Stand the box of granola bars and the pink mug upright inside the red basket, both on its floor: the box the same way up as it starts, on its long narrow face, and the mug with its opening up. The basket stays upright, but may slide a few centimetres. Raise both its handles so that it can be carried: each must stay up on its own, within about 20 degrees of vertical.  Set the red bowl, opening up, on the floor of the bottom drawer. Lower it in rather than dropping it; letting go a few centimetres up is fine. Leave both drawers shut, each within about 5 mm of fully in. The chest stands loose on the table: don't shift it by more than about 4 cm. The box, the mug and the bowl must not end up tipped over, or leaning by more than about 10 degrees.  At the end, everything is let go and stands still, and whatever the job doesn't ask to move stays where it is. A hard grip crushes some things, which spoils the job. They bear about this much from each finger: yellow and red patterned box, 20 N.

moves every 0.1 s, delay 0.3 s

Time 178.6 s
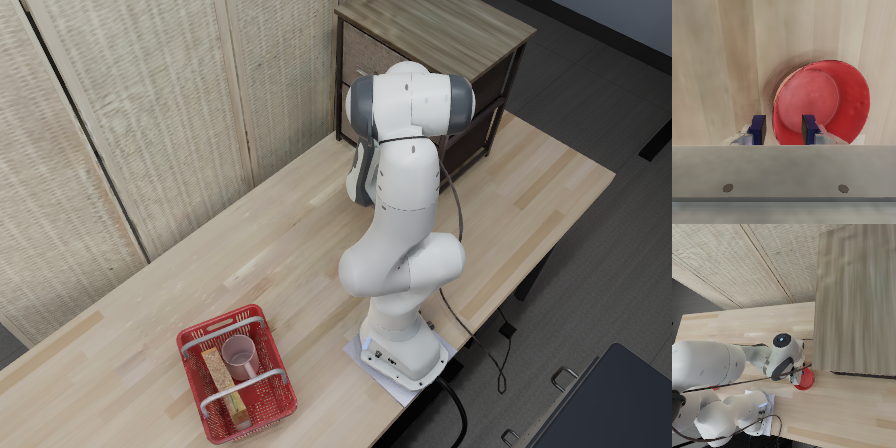C554 R541816481517597482432525569036e530664433

R501516506
R501513506499501499494
R501511507499501499494
R501509507500501499488
R501508507500501499488
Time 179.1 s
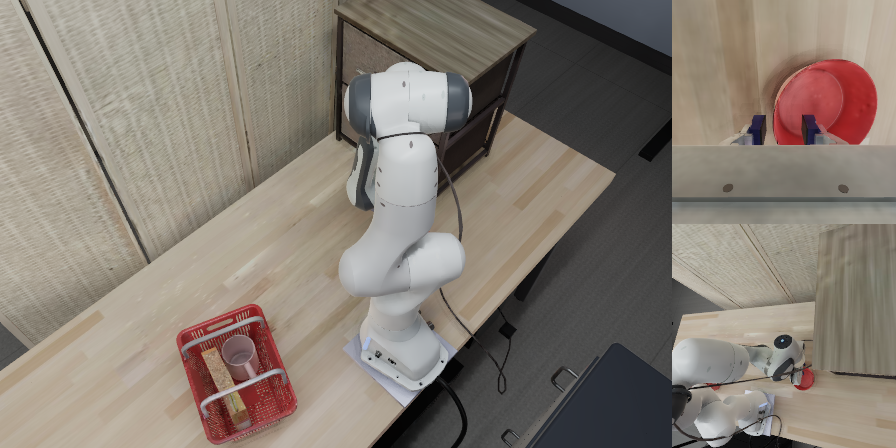C554 R541819481517597482432525569032e529665436

R501508506500501499488
R501507505500501499488
R500506503500501500491
R500504502500501500494
R500501501500501500495
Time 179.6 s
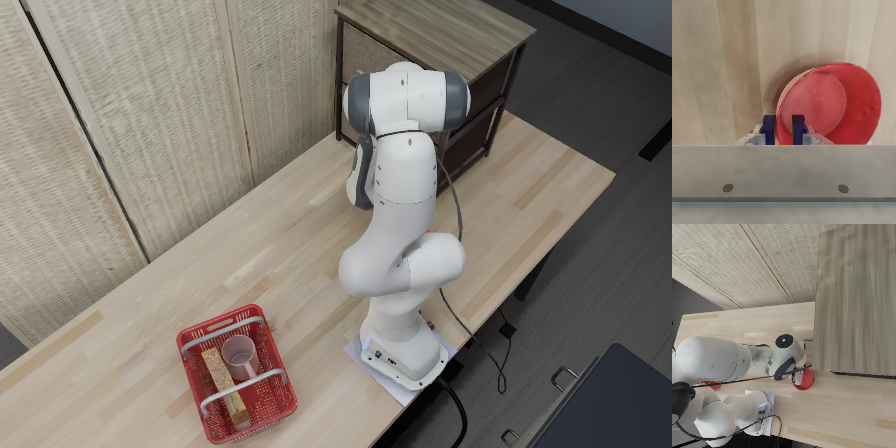C554 R541820482517597482432525569011e529666438

R500500500
hold
hold
R500500500500500500504
hold
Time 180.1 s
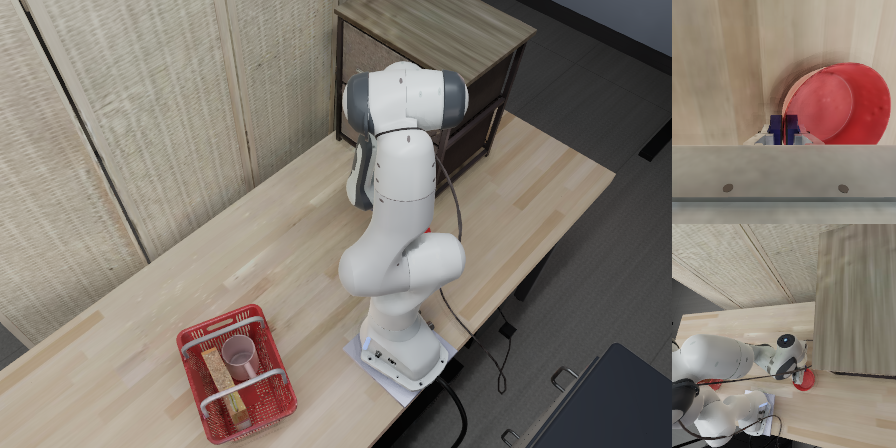C554 R540821483517597482433525570003e528667438

hold
R488488497
R476476495
R453473490500489500500
R436472484500478500500
R424476477500471499500
R421481472500467498500
R423486472500466498500
R427488473500465497500
R429490476500465497500
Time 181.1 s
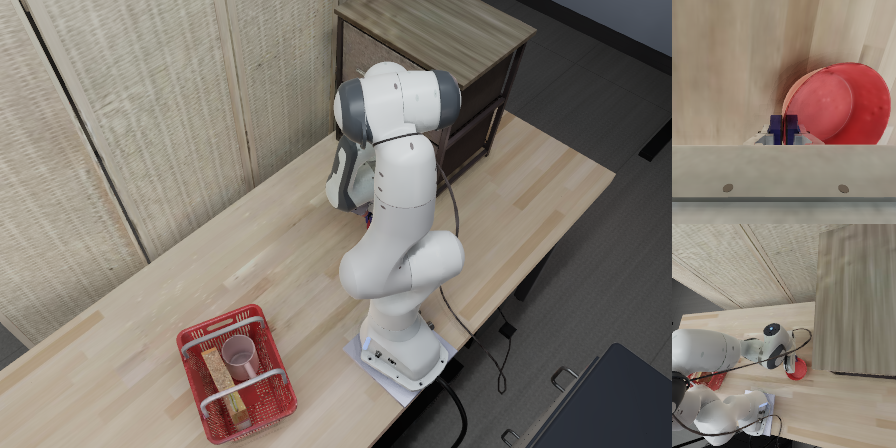C554 R514817480519597488415523547003e522664433

R431491479501465497500
R443497485501472497500
R456504490501479496500
R473510495501488496500
R484514499501494496500
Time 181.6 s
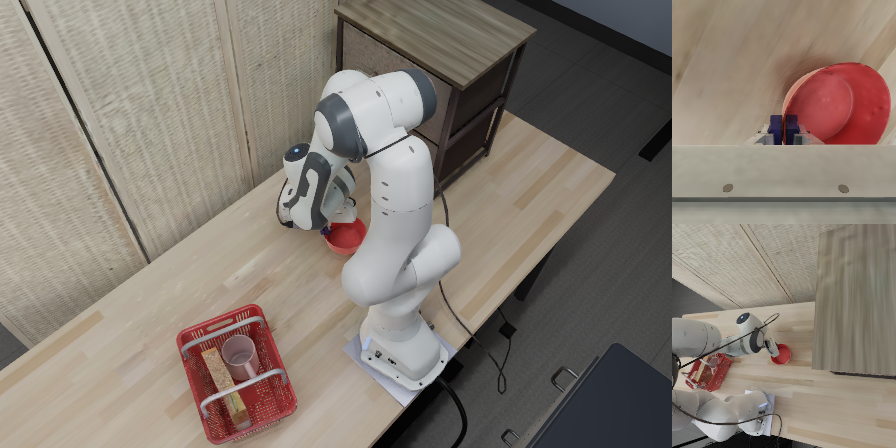C554 R485816471522598497403522509003e513665430

R492514500501497496500
R495511501501498497500
R497506501501498498500
R499502501502498498500
R500499501502498498500
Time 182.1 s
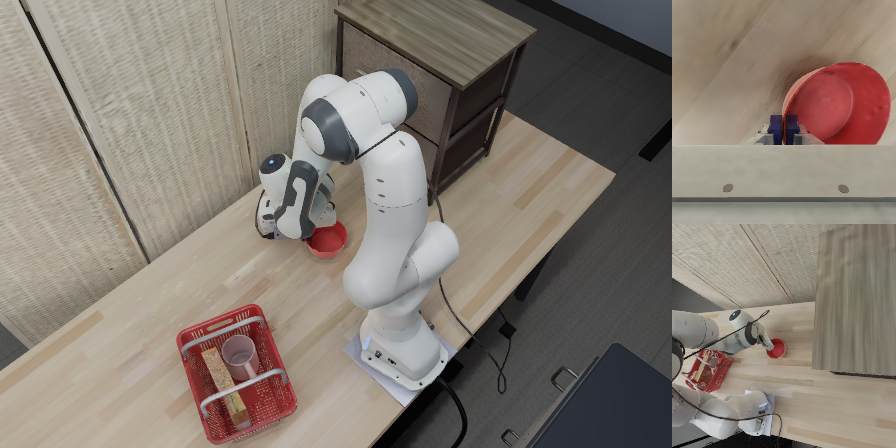C554 R479820470523597498403523503003e508667432

R500498501502498498500
R501498500502498498500
R501498500502498498500
R502498500
R502498500
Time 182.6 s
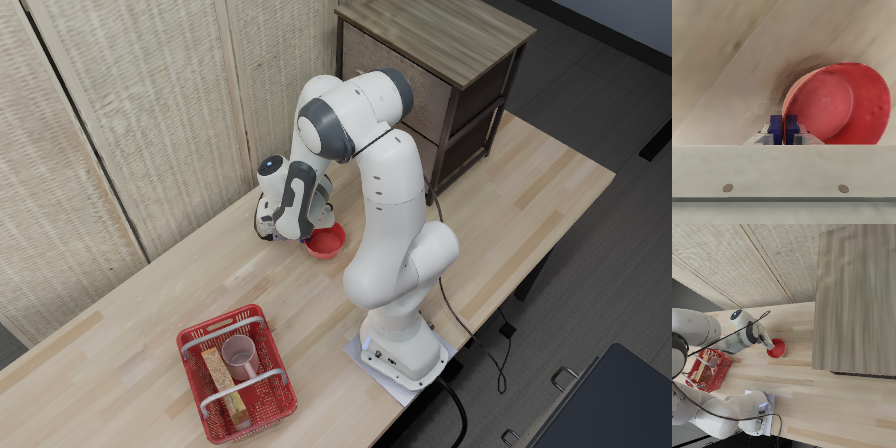C554 R478821470524597498403524503003e507668434

R503498501
R503498501
R503498501
R502498500
R501498500
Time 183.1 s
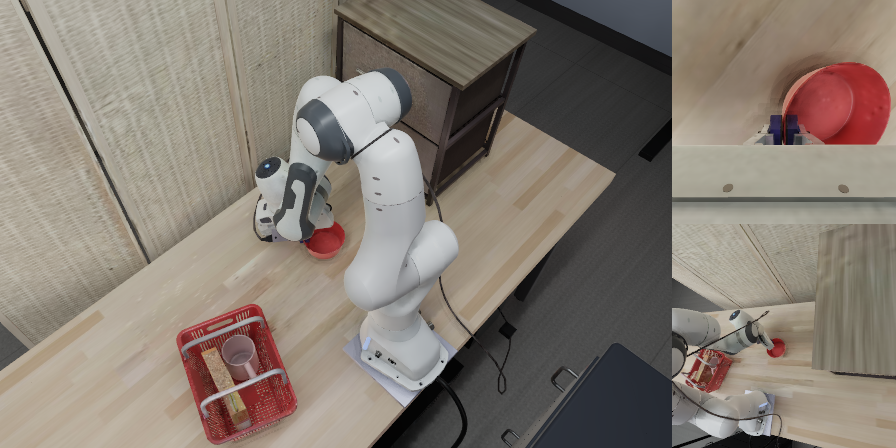C554 R478821470525597499403525502003e506668433

R500498500
R500498500
R500498500
R500498500
R500498500
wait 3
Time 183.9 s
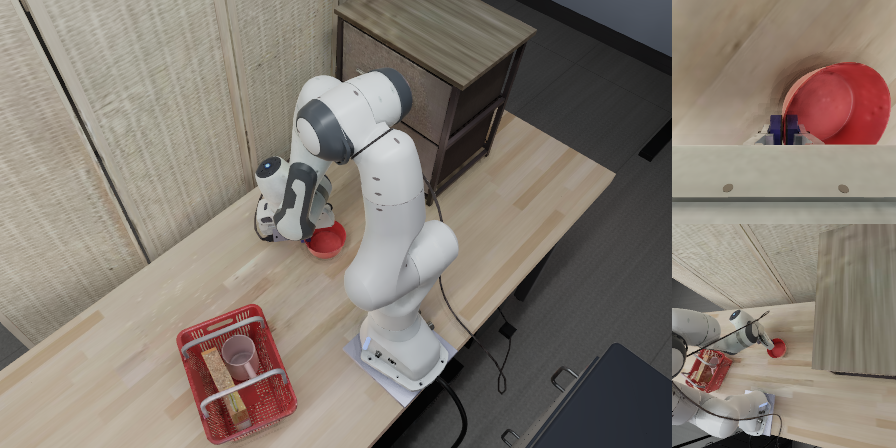C554 R478821471525597499403525502003e507668433

hold
hold
R500500498500500500533
R500500498500500500533
R500500498500500500520
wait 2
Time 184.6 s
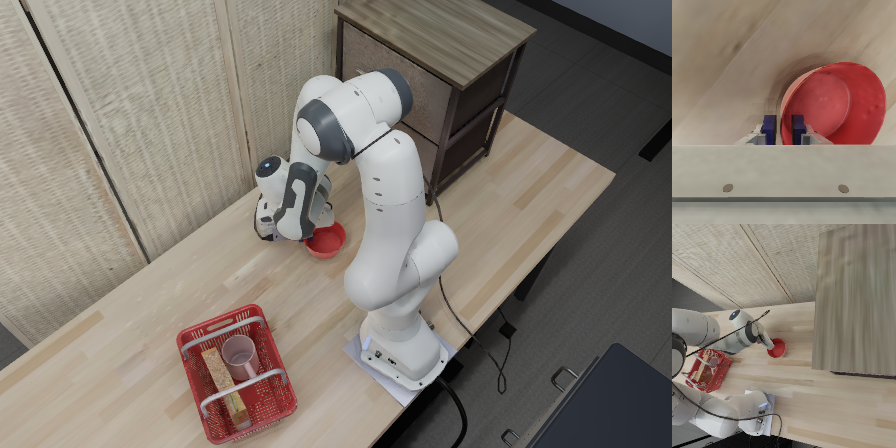C554 R478820471526597500403526502034e507668433

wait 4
R500482500
R500464501
R507449510502495496500
R516441520503490492500
R528448533505483486500
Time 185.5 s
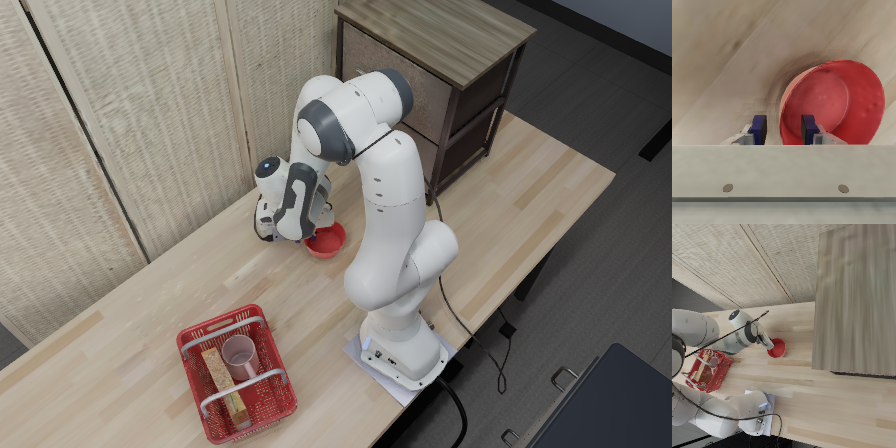C554 R478816471527596501404527502035e509665428

R535459543507478481500
R538469551508474477500
R538476555507474475500
R537480557507473475500
R535480558506473474500
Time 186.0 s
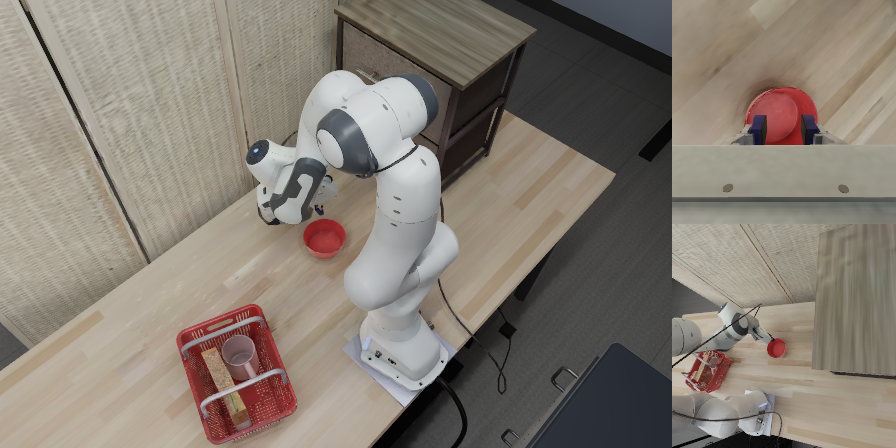C554 R489798483546586520414549485035e516660419

R535482558506473474500
R535483557505474473500
R535490555504476474500
R535496554504477475500
R536506550500485483500
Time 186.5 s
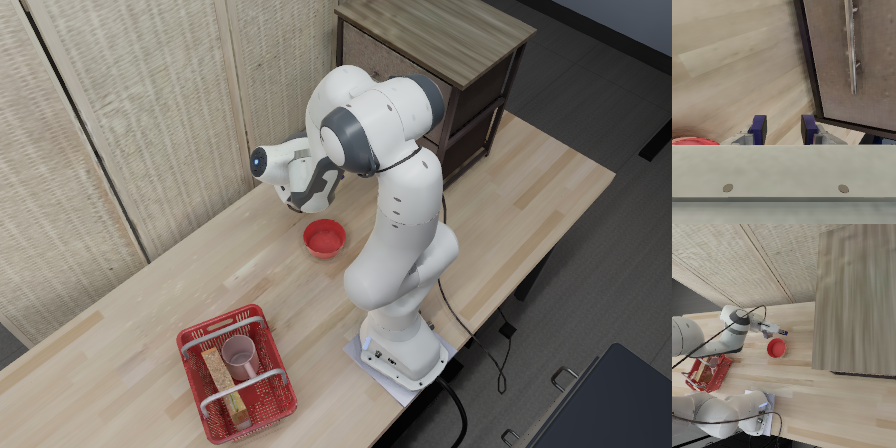C554 R502788501560565547441575472035e517660420

R536513548497492490500
R537520546495497495500
R536525546494498498500
R534529542494499499500
R532531539494499499500
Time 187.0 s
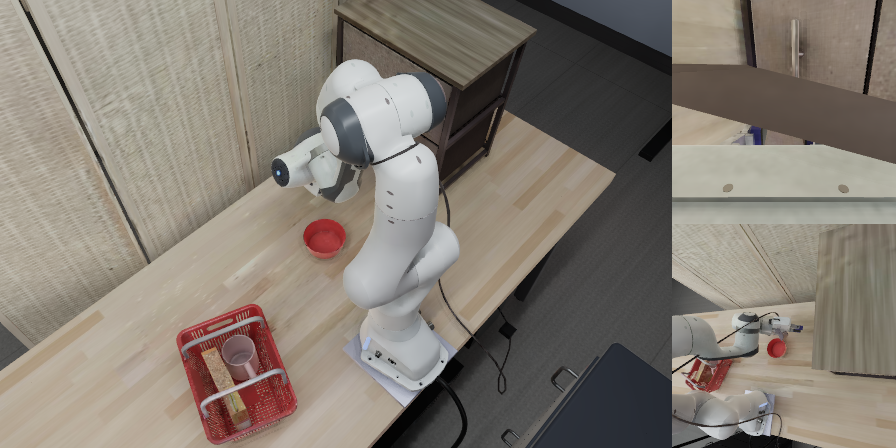C554 R516784518562547563463588470035e518662425

R526531534494499500500
R523530531494499500500
R519529526495499501500
R517527523495499501500
R514525519495500501500
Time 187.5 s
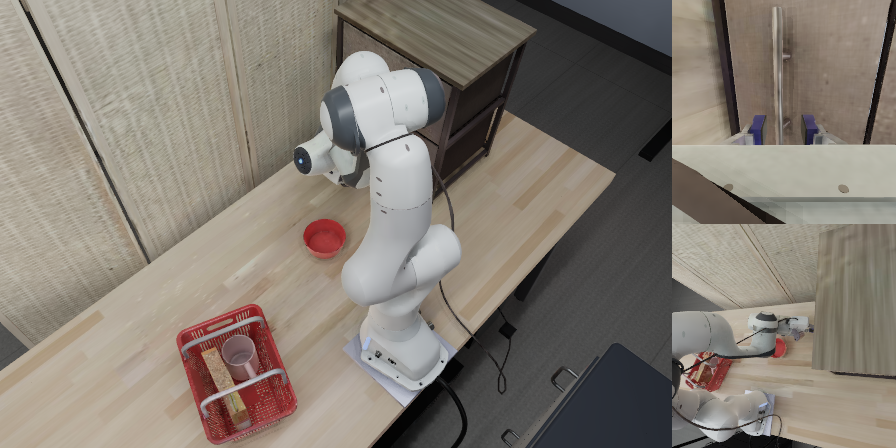C554 R529788532562547563465588468035e518666434

R512523515495500501500
R508521511496499501500
R505520508496499501500
R504519505495499502500
R504518504495500502500
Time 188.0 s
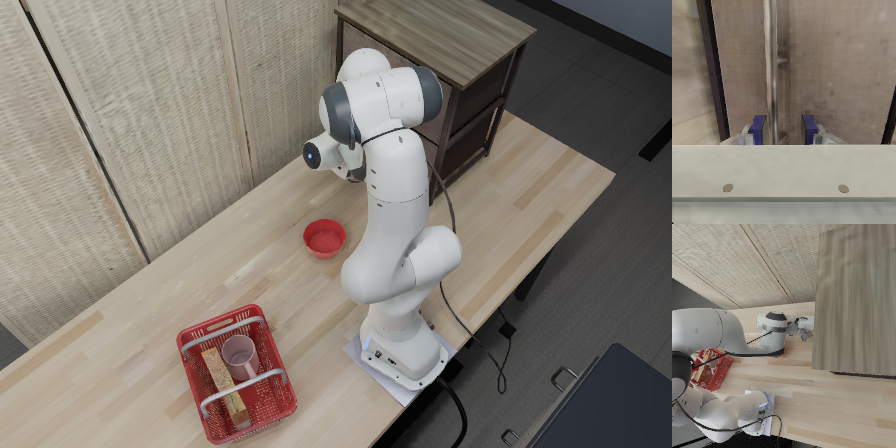C554 R532790536562547563466588468035e518668439

R504517504495500501500
R505517503495500501500
R504515503496500501465
R503511503497500500465
R501505502498499500481
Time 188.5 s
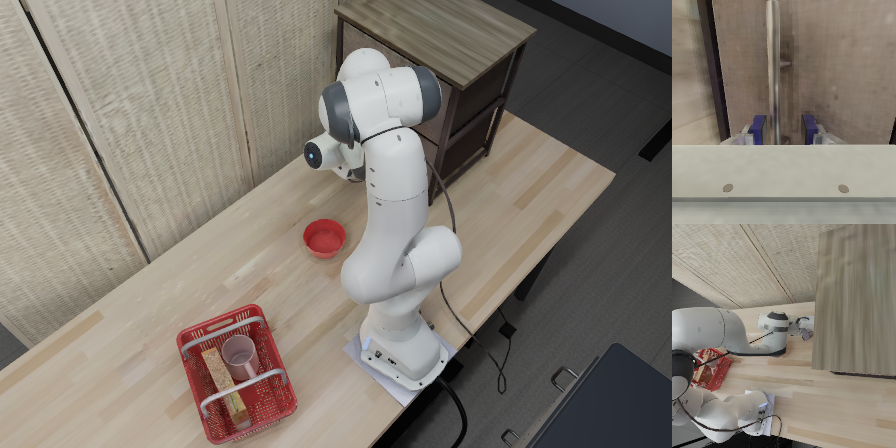C554 R533793537562549562464587467027e518669440

R500501500498499499490
R500501500498499499490
R500501500498499499490
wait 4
R489501490
R479501479
R474501474
R464501463
R455500455
R456500456
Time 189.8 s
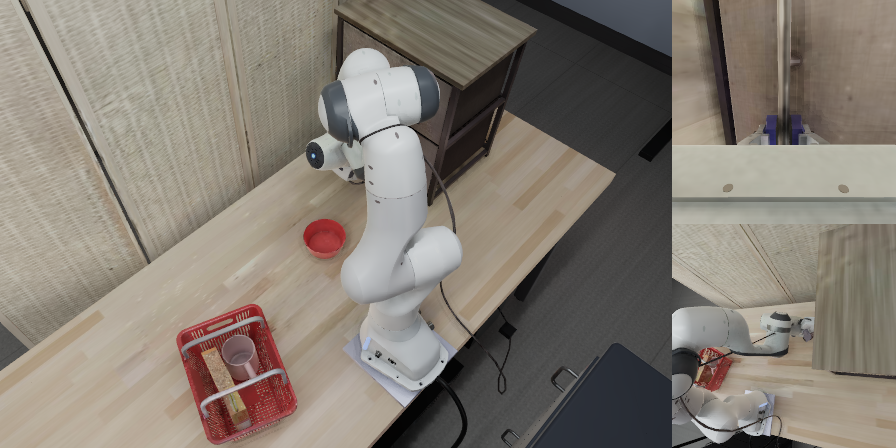C554 R532794536562550561464587466011e517669441

R454500453
R453500453
R457500457
R456500456
R455500454
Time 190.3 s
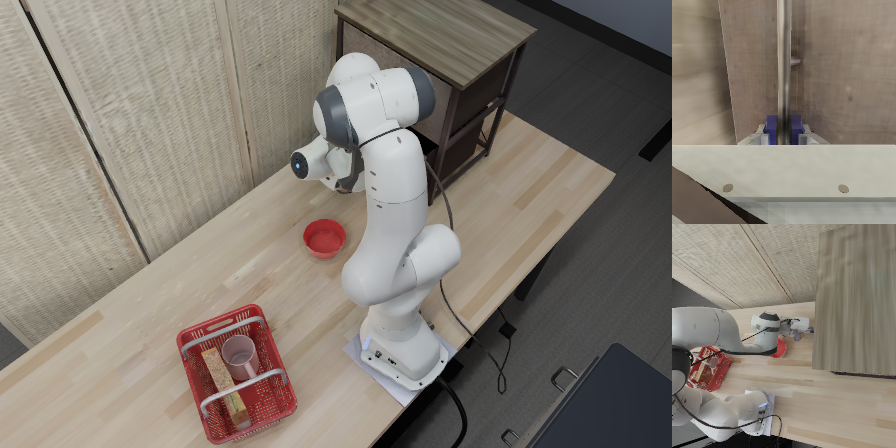C554 R522794526562549561464587466011e515668437

R458499458
R457499456
R459499457
R461499459
R469499467
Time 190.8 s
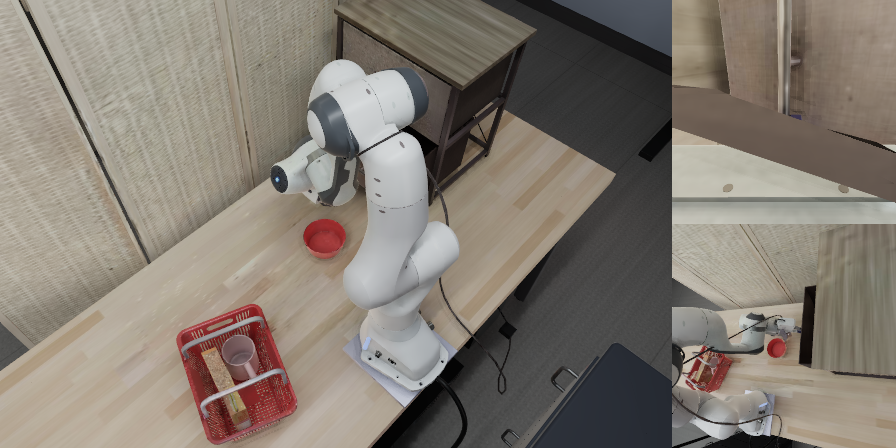C554 R509794514562550560464587466011e511666432

R473499471
R475499474
R476499475
R477499475
R479498477
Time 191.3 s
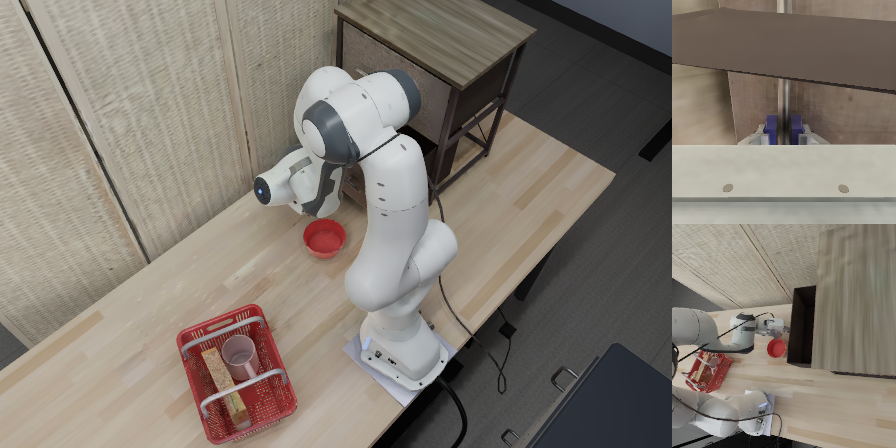C554 R502794506562550560464587466011e509665429

R480498478
R481498479
R482498479
R482498480
R484498482
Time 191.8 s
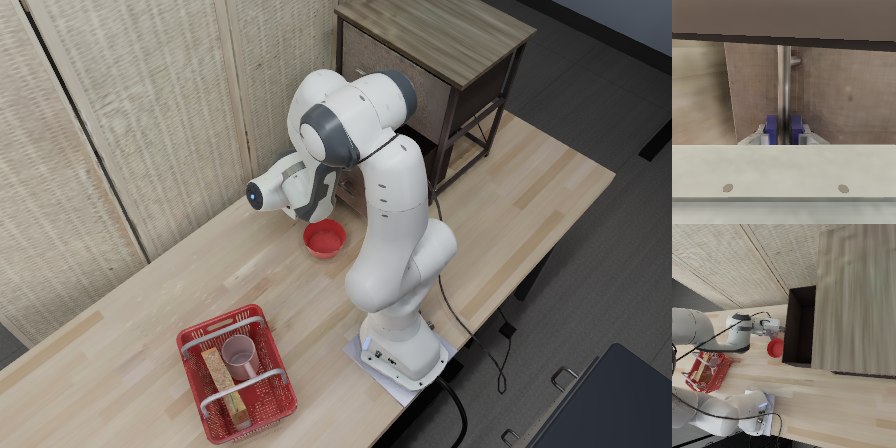C554 R498794503562550560464587466011e508665427

R486498484
R488498485
R488498486
R489498486
R489498486
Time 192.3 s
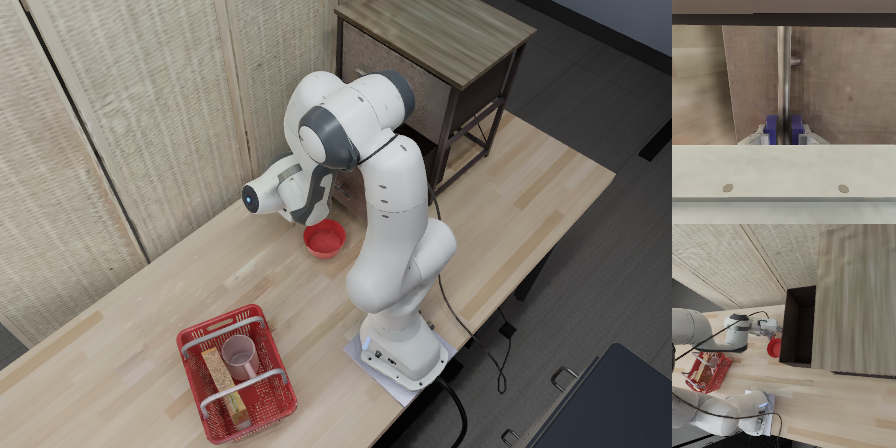C554 R497794501562550560464587466011e507665427

R489498487
R489498487
R489498487
R489498487499498500526
R489498487499498500526
R490498487499498499518
R498497490
R505496494
R508495498
R508494500
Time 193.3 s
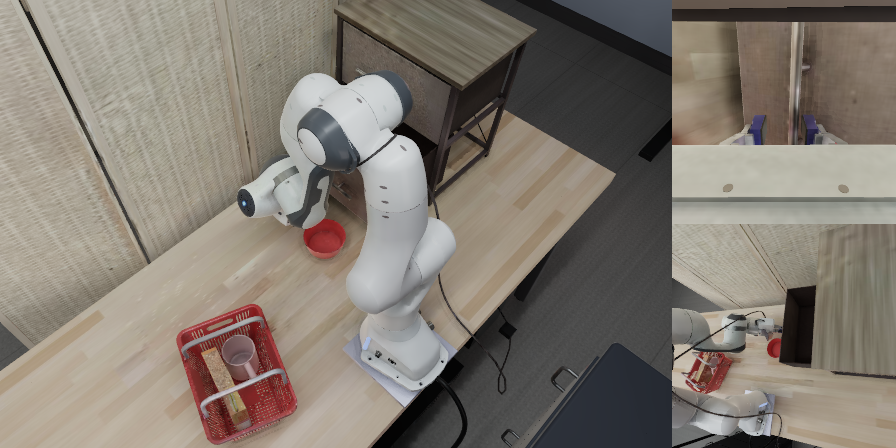C554 R492795499560551562464586464035e506665426

R506495501
R504495501
R497493495
R490490489
R483491481499504504500
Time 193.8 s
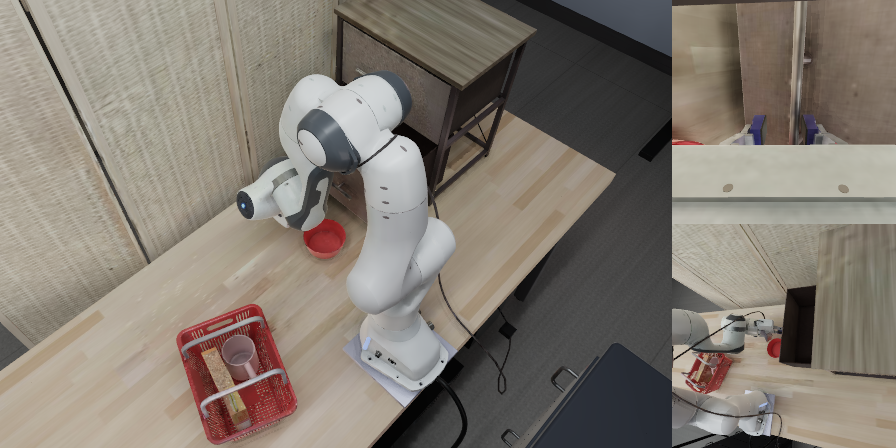C554 R493794498561550561465587464035e507665425

R478492475498507507500
R480497473496513513500
R482501475494518518500
R484506478493522522500
R485509481492524525500
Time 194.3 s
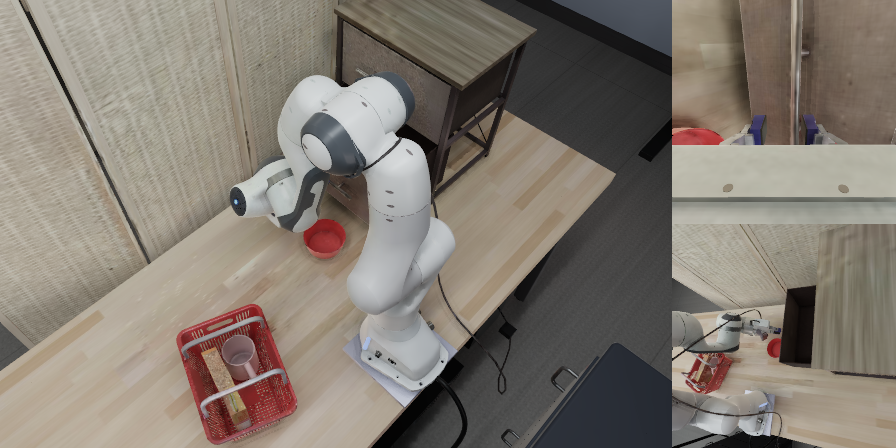C554 R489792490563557552454582466035e509663421

R486511483492525526500
R487512484492525526500
R489513484492525525500
R490513483492525525500
R491514484492526525500
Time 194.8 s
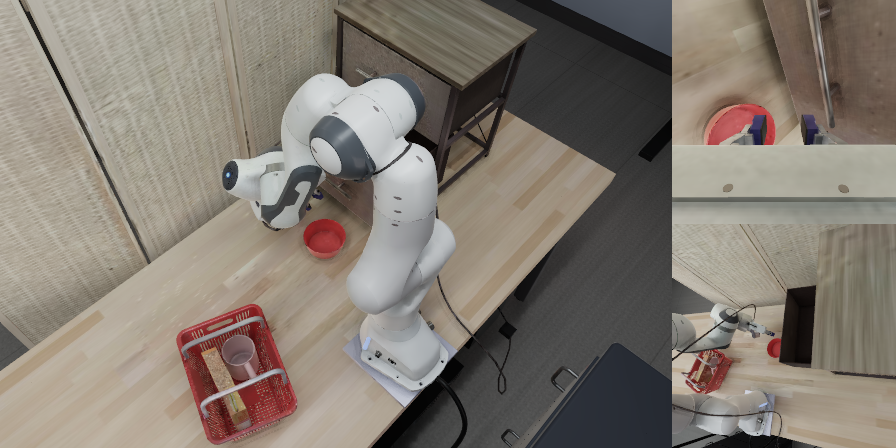C554 R483795481555580525423560479035e513661418

R492515486493526525500
R493518487494523522500
R494522486495519518500
R495527488497512512500
R496532490499507506500
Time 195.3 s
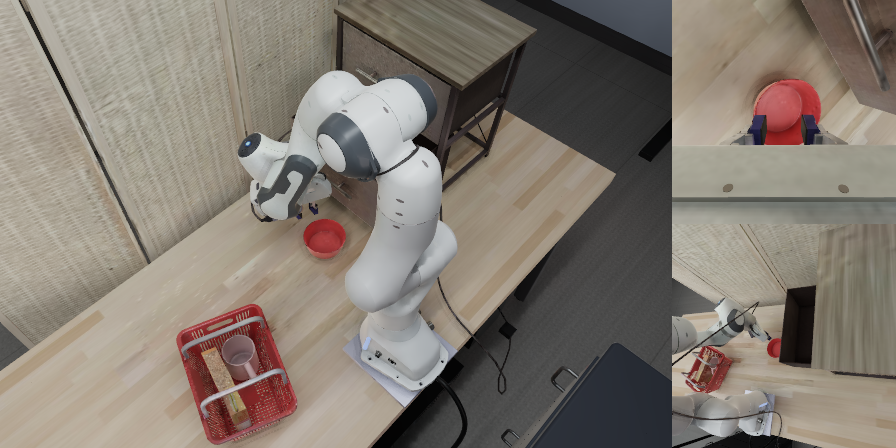C554 R480800475532595501405532503035e515660418

R497532495499503503500
R497531498500503501500
R497524501500503500500
R497517503501503500500
R497512505501503500500
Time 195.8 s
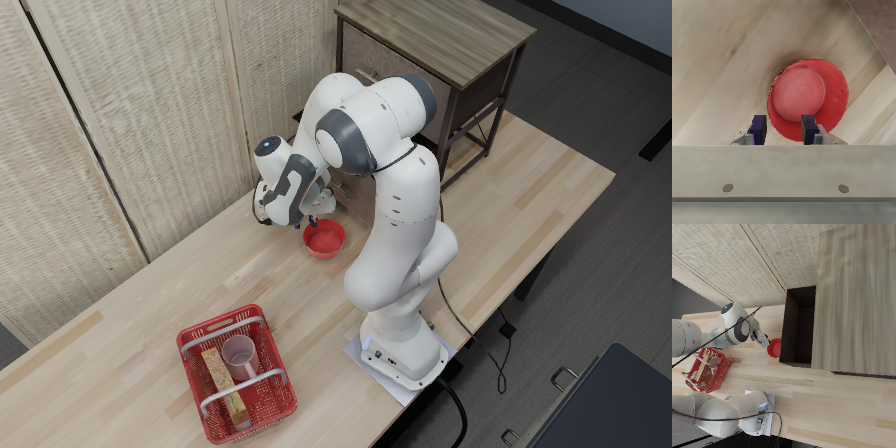C554 R479807471525597497403525507035e514661420

R497509506502503500500
R497508506502502500500
R497508505
R497508505
R498507504
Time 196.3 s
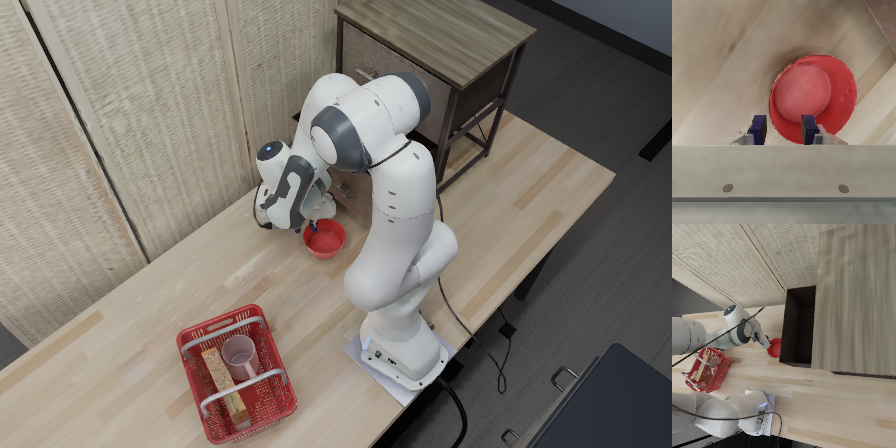C554 R479809470524597497403524508035e512662423

R499504503
R499502502
hold
hold
R501498499
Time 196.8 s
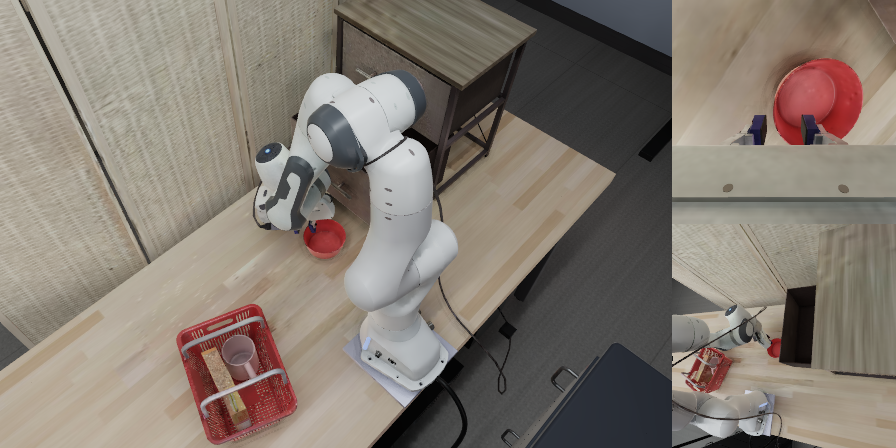C554 R478812471524597497404525510035e511663425

R501498499
R501498499
R501498499
R501498499
R501498499
R501498499
R501498499
R501498499
R501498499
R501499499
R501499498
R501499498
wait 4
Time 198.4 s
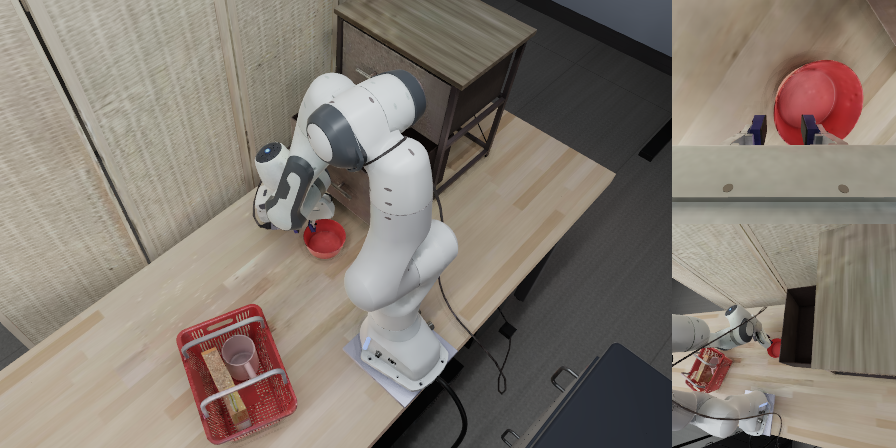C554 R478811472524597497404524510035e511663425

hold
R500504500
R500507500
R500509500
R500510501
R499513502
R499515502
R499517502
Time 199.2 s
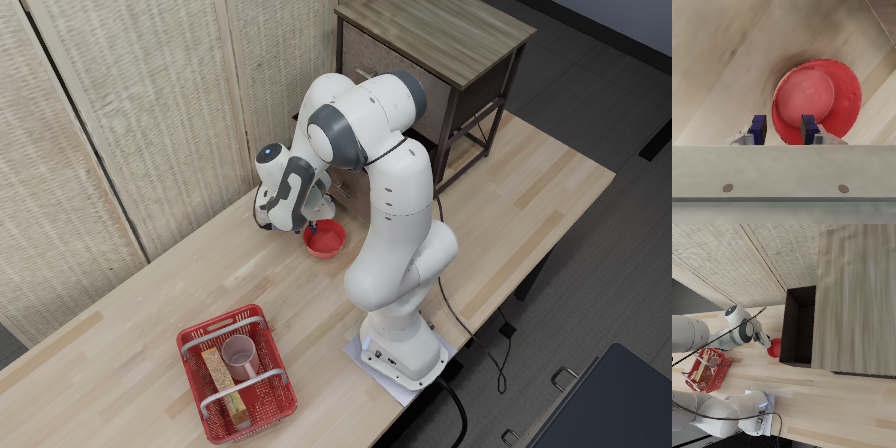C554 R479811471525597498403525509035e511663425

R499516502
R499517503
R498517504
R498518504
R498516504
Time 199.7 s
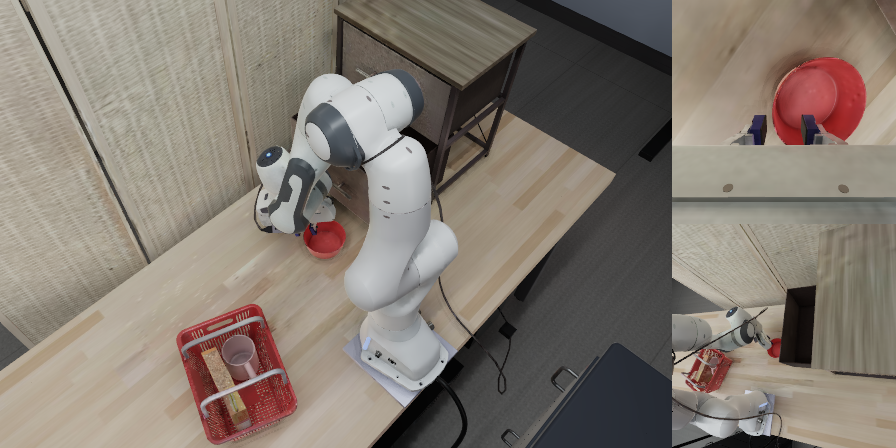C554 R479814471524597498403524508035e510664427

R497516505
R497517505
R496517506
R496516506
R496514506500502499494
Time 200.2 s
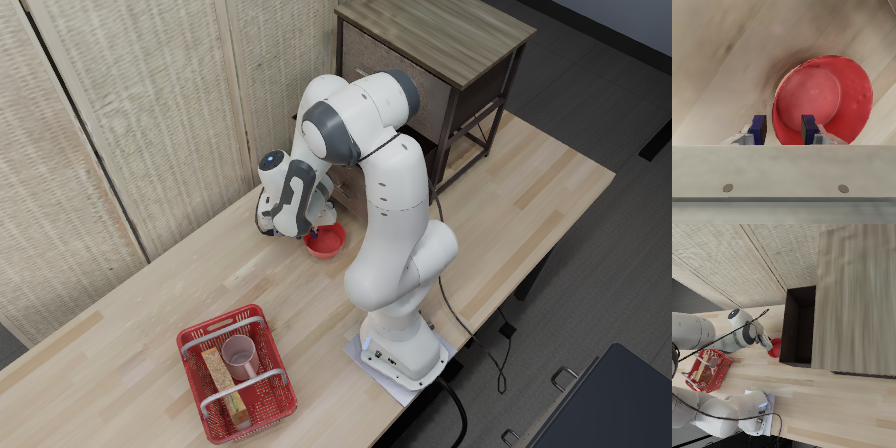C554 R479817470524597497403524508035e509665429

R496511506500502499494
R496510506500502499488
R496509505500502499488
R496508505500502499488
R497508504500501499489
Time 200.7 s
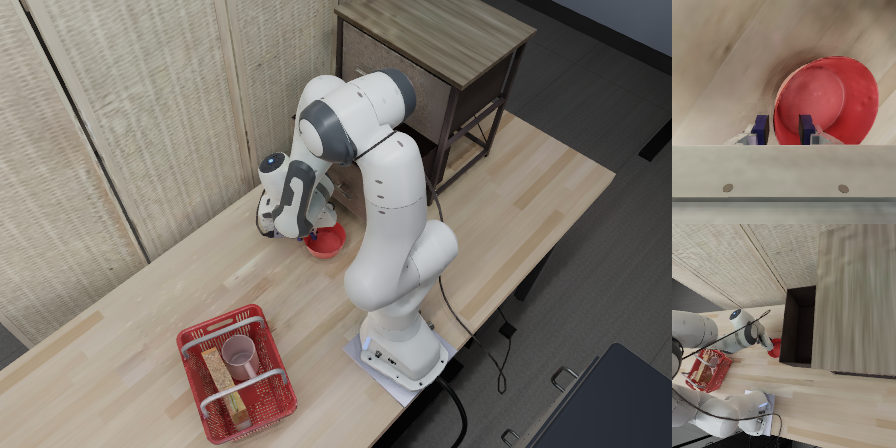C554 R479819470524597497403524509025e507667431

R497506502500500499491
R498504501500500500494
R499501500500500500495
hold
hold
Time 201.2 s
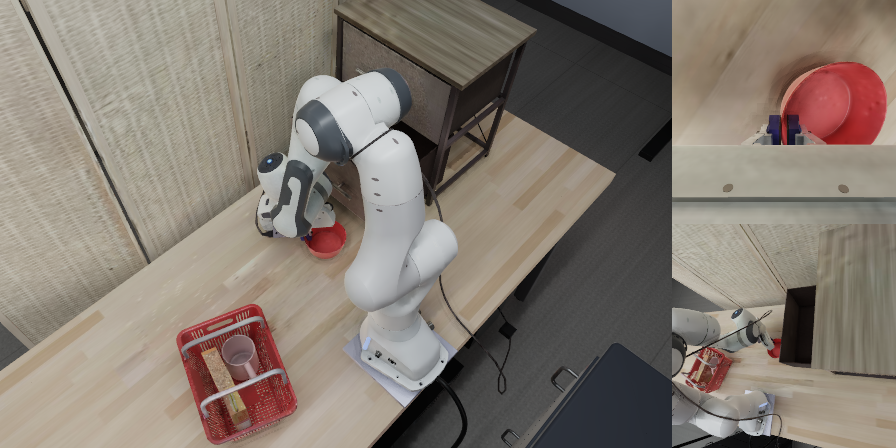C554 R479821472525597497404525510002e506668432

hold
R500499499500500500504
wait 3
R492486491
R483473482
R486448486500506500500
R493425492500511500500
R504408502501515500500
R512401508500515500500
R516400509500515501500
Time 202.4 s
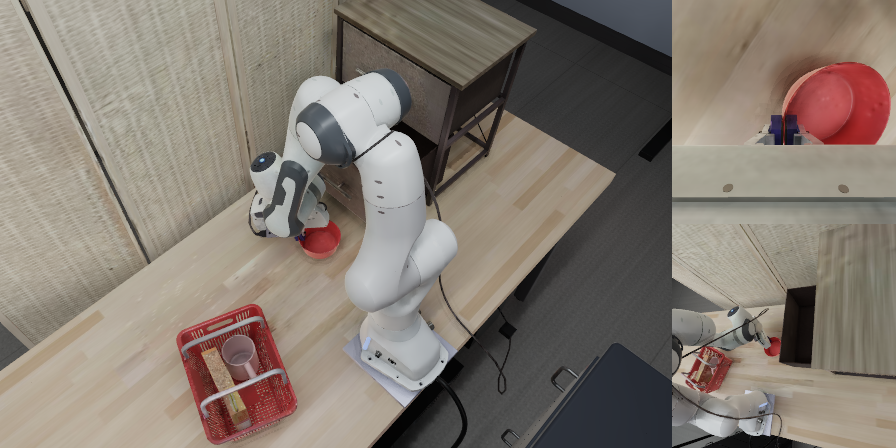C554 R473814470525597496404525515002e509665426

R516403509499515502500
R517407511498516502500
R517410513497518502500
R519414518497520503500
R521417522498522503500
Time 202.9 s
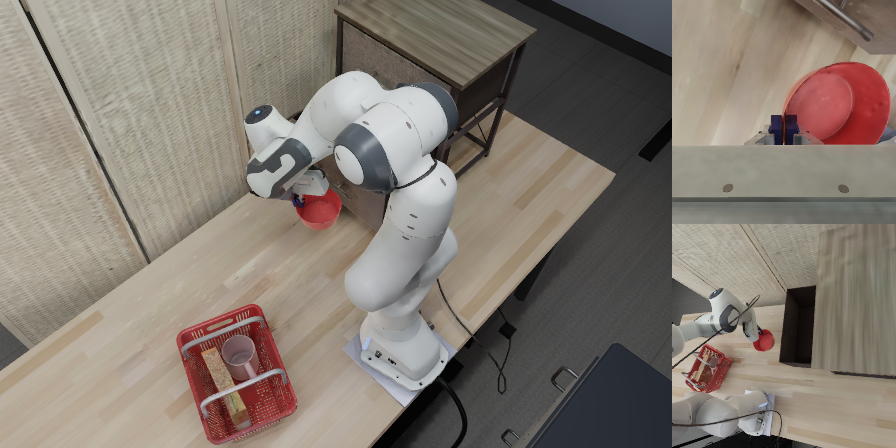C554 R477780475525597493410525536002e524657406

R527431533498521502500
R533443542497519502500
R540468552497518502500
R544487559496518502500
R547504563496513501500
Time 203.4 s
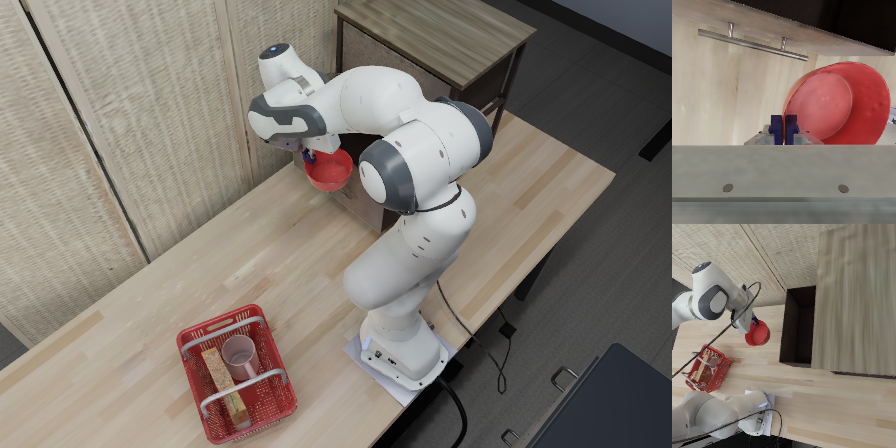C554 R488749489520597489423523559002e532656399

R548514565495507500500
R544517561496502500500
R539517557497499500500
R530513546498497500500
R522509538498496500500
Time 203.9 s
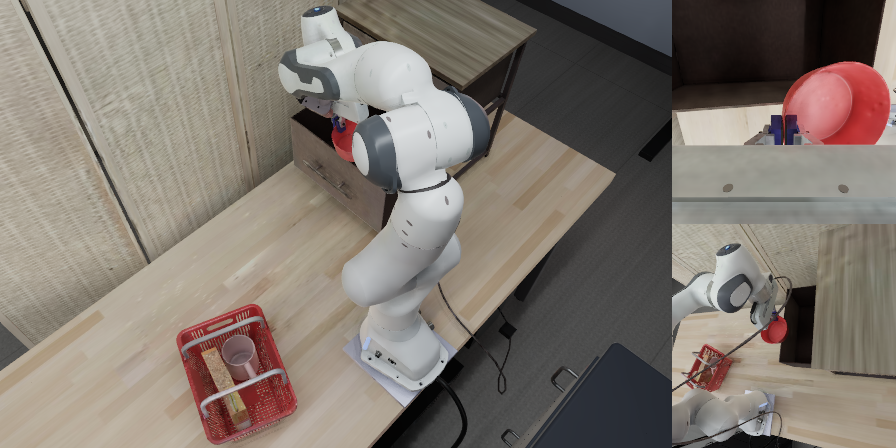C554 R507750510516597484434523571002e530657409

R512504525499496500500
R505500515499496501500
R502498508499496501500
R501498504499496501500
R501498503499497501500
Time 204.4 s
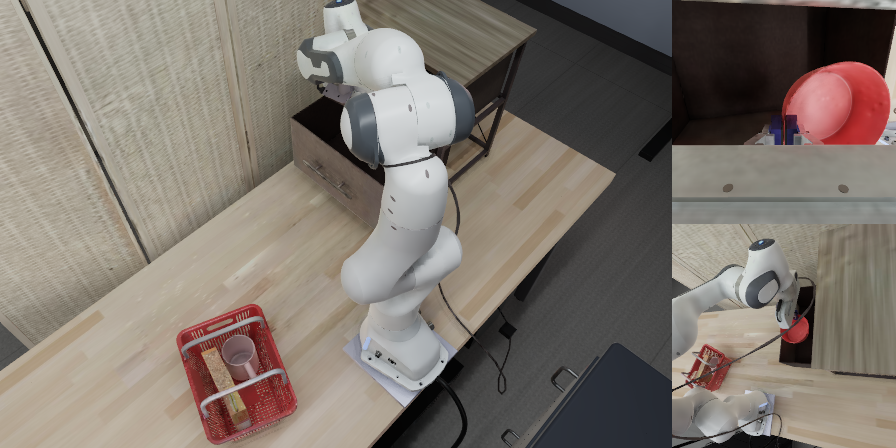C554 R514754520517597483434524571002e527659419

R501498502499497501500
R501499502499497501500
hold
hold
hold
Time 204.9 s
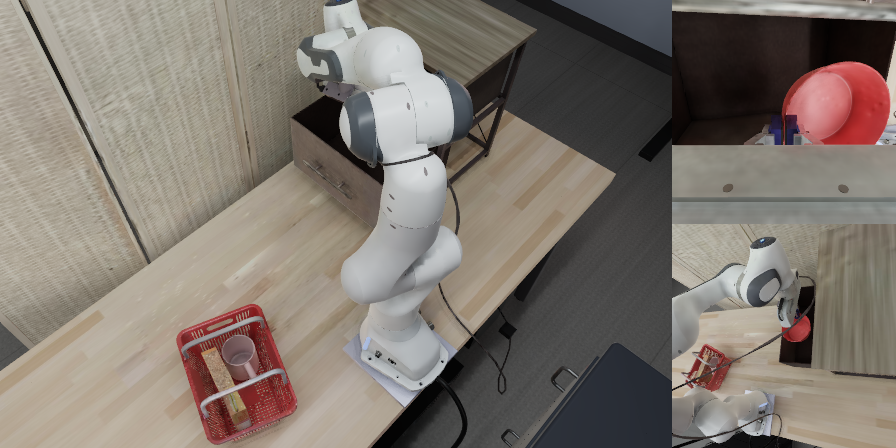C554 R514753521517597484432524570002e527659420

hold
R499499499
hold
hold
hold
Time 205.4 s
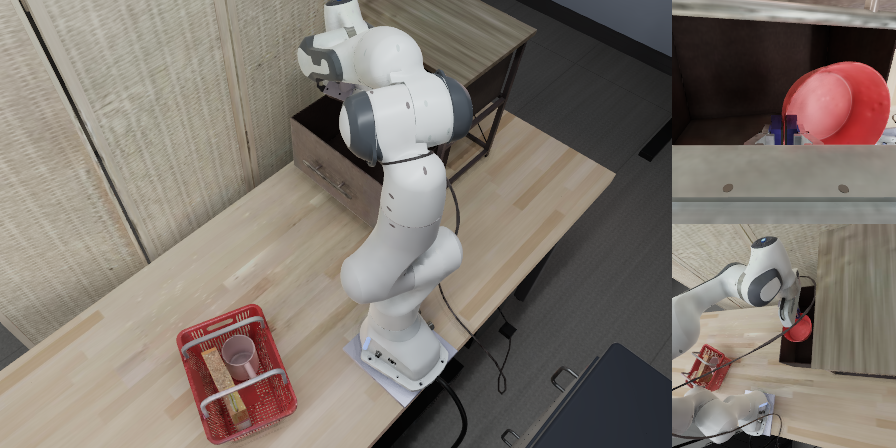C554 R514753522517597483431524568002e527659420

hold
hold
hold
R499515499
R499530499
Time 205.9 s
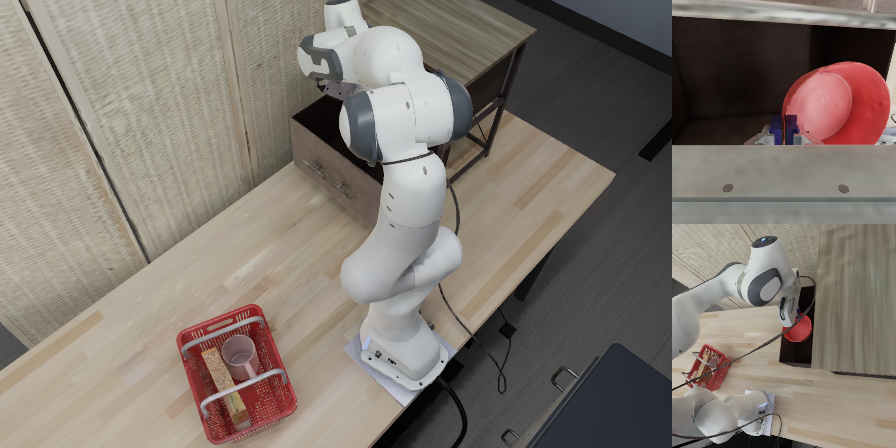C554 R515753522518597483431525568002e526659421

R499543499
R499553500
R499556500
R499554500
R500553499
R500551499
R500550499502502501500
